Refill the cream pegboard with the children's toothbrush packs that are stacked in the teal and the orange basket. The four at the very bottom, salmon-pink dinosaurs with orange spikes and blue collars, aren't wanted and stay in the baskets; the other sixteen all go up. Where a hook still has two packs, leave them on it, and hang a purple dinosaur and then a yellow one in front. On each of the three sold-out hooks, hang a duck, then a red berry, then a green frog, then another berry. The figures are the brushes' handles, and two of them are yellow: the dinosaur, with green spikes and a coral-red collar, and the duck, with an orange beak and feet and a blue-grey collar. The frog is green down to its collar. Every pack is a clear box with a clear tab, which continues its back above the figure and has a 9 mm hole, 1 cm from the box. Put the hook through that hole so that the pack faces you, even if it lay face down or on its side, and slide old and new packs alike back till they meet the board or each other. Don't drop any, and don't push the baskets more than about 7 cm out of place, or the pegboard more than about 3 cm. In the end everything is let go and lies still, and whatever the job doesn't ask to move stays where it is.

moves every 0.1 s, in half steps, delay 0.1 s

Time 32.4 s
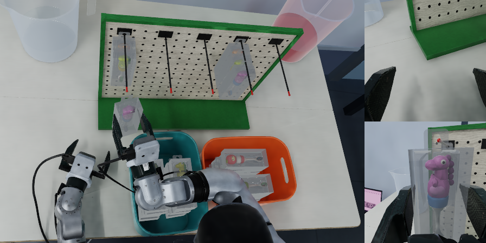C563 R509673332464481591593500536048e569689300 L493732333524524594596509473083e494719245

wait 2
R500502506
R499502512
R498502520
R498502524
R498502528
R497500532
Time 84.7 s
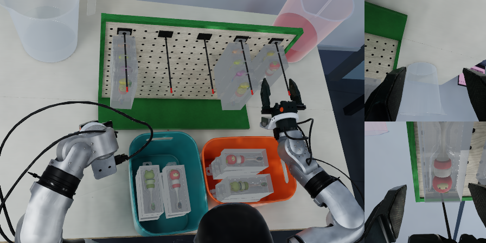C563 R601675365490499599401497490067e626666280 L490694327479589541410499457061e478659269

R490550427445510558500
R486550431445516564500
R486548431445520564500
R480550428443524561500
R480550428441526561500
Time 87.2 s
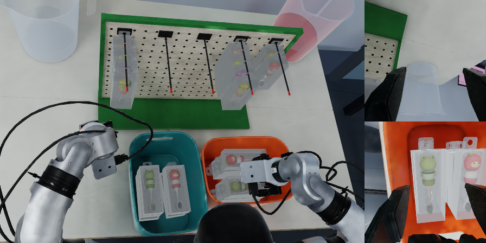C563 R589702309479597508489490599060e628661273 L490694327479589541410499457061e478659269

hold
R498518500494498500500
R496536498488496499500
R498548498486498499500
R500548500486500499500
R500554502488500499500
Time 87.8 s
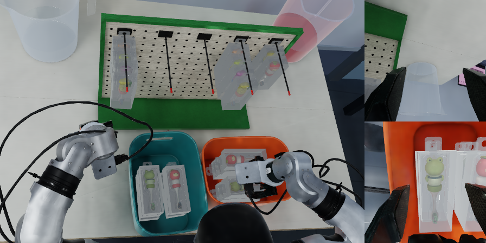C563 R589708308480598500487498599060e627661275 L490694327479589541410499457061e478659269

R500558504488500499500
R500548504494500500500
R500534504
R500516504502502502460
R500506502502500502460
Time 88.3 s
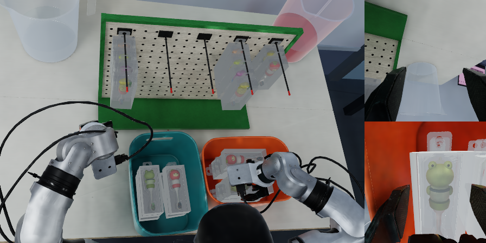C563 R589719308481598493487505599055e626663279 L490694327479589541410499457061e478659269

R500500502502500500460
R500500502502500500460
R500500502502500500460
hold
hold
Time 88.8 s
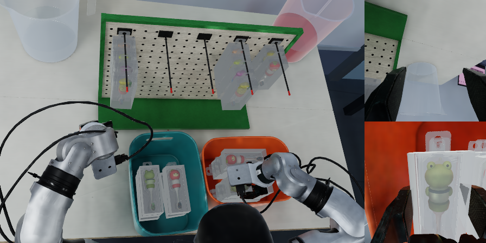C563 R589719308481598493487505599049e626663279 L490694327479589541410499457061e478659269

hold
hold
R500454500506500500490
R500408500510500501490
R499384514523502512490
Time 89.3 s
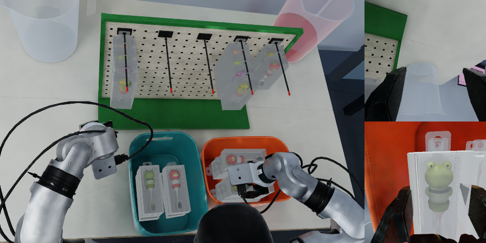C563 R589715308480598495487502599049e627663278 L490694327479589541410499457061e478659269

R498394528532502521490
R500410550545506534490
R495418564555504543490
R494428570558510549490
R494436570558512551490
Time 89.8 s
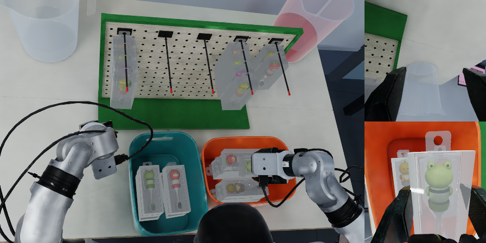C563 R589695317461588526496470595049e630662268 L490694327479589541410499457061e478659269

R495446566552518552490
R497452562548524556490
R497458556541528558490
R502462552539532559490
R504466543535534561490
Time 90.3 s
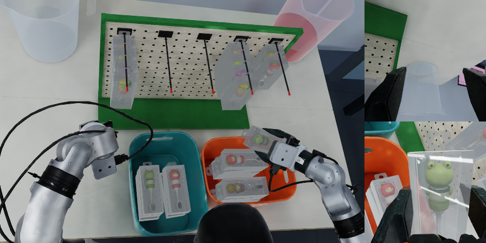C563 R590686330443556560526442578049e631666259 L490694327479589541410499457061e478659269

R505470535531536563490
R510470525525538562490
R515472517523538564490
R521472508519540566490
R524474504517540566490e500492506
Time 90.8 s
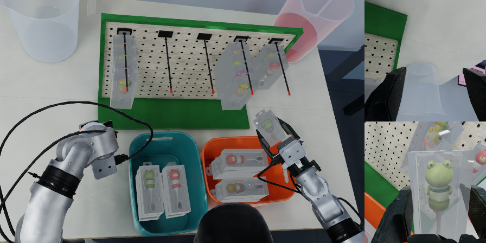C563 R593679338452510587574451546049e631667256 L490694327479589541410499457061e478659269

R526474496514540567490e499490510
R529466494514538569490
R522454496517530564490
R526474502509526555490
R515488517505516533490
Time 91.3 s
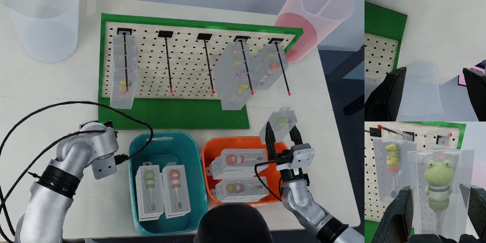C563 R599674338481485597598489517049e631666259 L490694327479589541410499457061e478659269

R505494531503508516490
R504496524501504506490
R505494512
R502492502
R498492502
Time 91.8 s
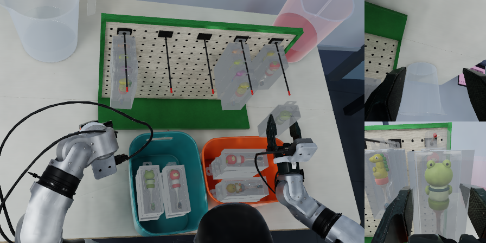C563 R600674342489483598599500511049e631666265 L490694327479589541410499457061e478659269

R498492500
R498492500
R496494500
R498496500
hold
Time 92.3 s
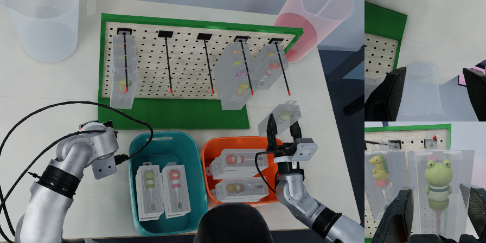C563 R600674342489482598599500511049e631666265 L490694327479589541410499457061e478659269

hold
hold
hold
R498496504
R495494508
R497496510
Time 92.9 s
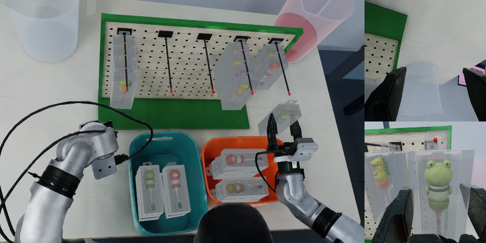C563 R600673342488481597599500512049e631666265 L490694327479589541410499457061e478659269

R499502510
R501502514
R496502520
R498502524
R500500526
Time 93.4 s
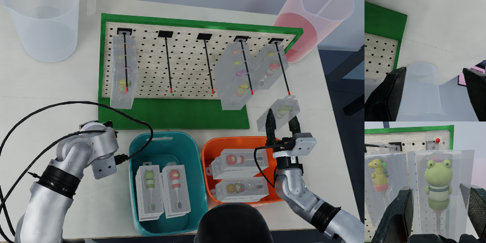C563 R599673345488482598599500512049e630666268 L490694327479589541410499457061e478659269

R501498530
R499498536
R498498554
R496496570498500500490
R498496578
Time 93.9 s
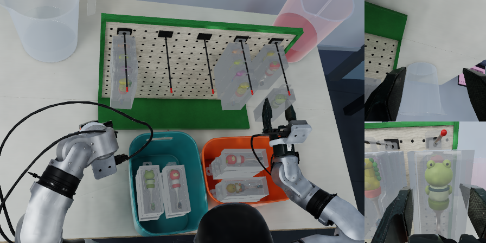C563 R598674354488482598599500513049e628666276 L490694327479589541410499457061e478659269

R497496580496500500490
R501496560
R505496539
R505496516
R505496508
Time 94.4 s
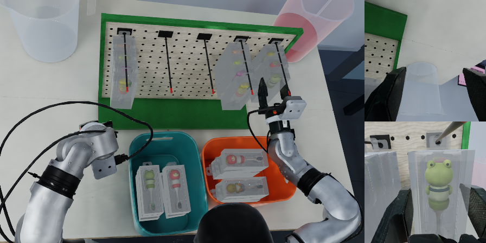C563 R596674366487484598599500514049e623667285 L490694327479589541410499457061e478659269

R504496504
hold
Re502508498
Re504508498
R500494500
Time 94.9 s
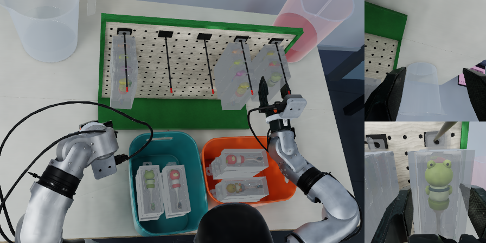C563 R597674367487485598599501513049e623667286 L490694327479589541410499457061e478659269

R500494500
hold
hold
hold
hold
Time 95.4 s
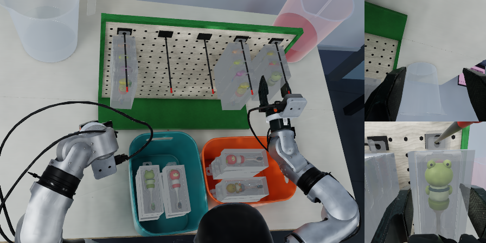C563 R596673367487484598599500513049e624668285 L490694327479589541410499457061e478659269

R502504500
R502504500
hold
hold
hold
R500500500500500500520
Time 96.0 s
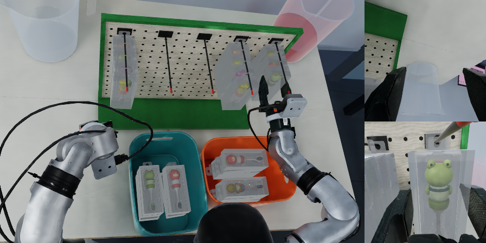C563 R597673367487485598599500513049e624668285 L490694327479589541410499457061e478659269

R500500500500500500520
R500500500500500500517
hold
hold
hold
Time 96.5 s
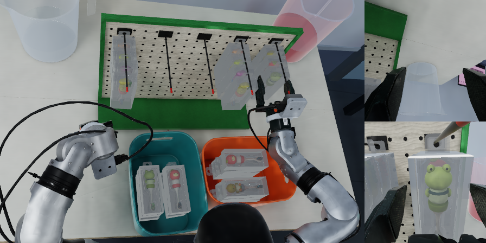C563 R597673367487485598599500513067e624668284 L490694327479589541410499457061e478659269

hold
R505504466496500500500
R510506433490500499500
R503520416477492484500
R483536420466480469500
R481550438464472449500
R476560452465464435500
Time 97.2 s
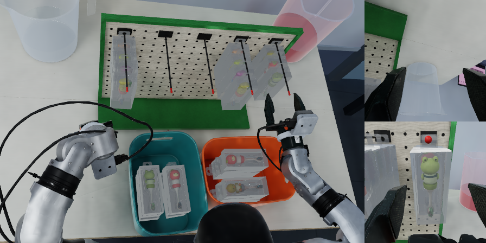C563 R601674354485496599599492515067e629665271 L490694327479589541410499457061e478659269

R471562459466456429500
R477558460466456429500
R479554460466456431500
R483552462465456433500
R485550461463456435492
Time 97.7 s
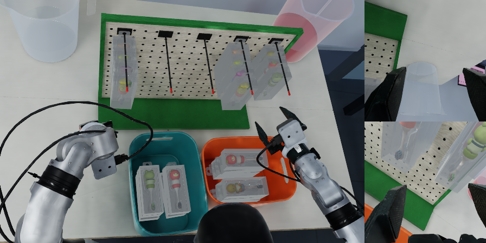C563 R596684344460533586573455551067e631665264 L490694327479589541410499457061e478659269

R485550461461456437492
R483548458457456440495
R484548456455456442500
R486546457452458444500
R486546457450458446500
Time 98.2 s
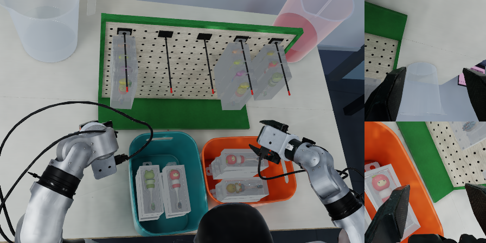C563 R591694335458573553526453585060e629663271 L490694327479589541410499457061e478659269

R488546457448460448500
R488548455444462449500e460494571
R497532470463480467500e474502548
R503510488485494487500
R504494500
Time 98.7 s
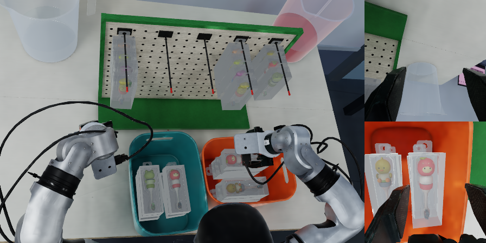C563 R587702327477596514489483598060e622660284 L490694327479589541410499457061e478659269

hold
hold
R500504498
hold
hold
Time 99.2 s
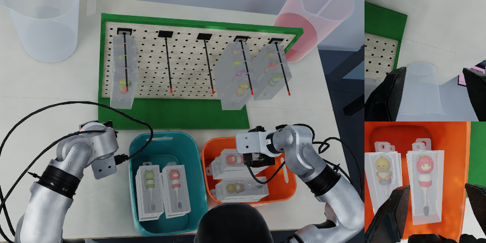C563 R587702327478596514489483598060e622661284 L490694327479589541410499457061e478659269

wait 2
R500518498494502498500
R498534496488504497500
R500546498484504499500
R502548498486504499500
R500554500486502501500
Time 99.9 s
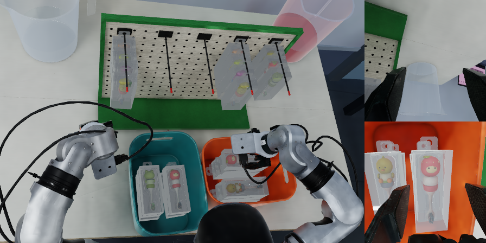C563 R587708327480598508490490599060e621662286 L490694327479589541410499457061e478659269

R498558498486500501500
R498548500492500501500
R498532502
R498514502500502500460
R498506500500500502460
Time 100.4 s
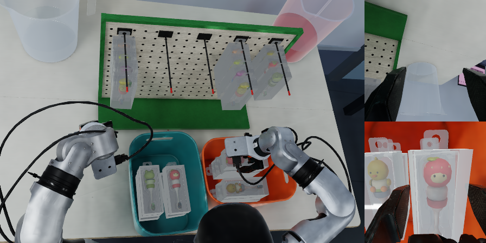C563 R587718327480598501490497599055e620665289 L490694327479589541410499457061e478659269

R498500498500502502460
R500500498500502502460
R500500498500502500460
hold
hold
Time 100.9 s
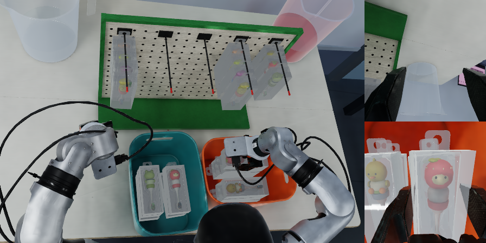C563 R587719327480598501491497599049e620666289 L490694327479589541410499457061e478659269

hold
hold
R500450500504500500490
R500402500512500501490
R501382512531500515490
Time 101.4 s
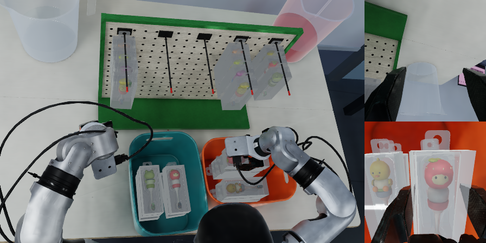C563 R587717326480598501491497600049e620665289 L490694327479589541410499457061e478659269

R502396518544500526490
R504414524555504537490
R494420530563504543490
R493428532564510549490
R493436532564514551490
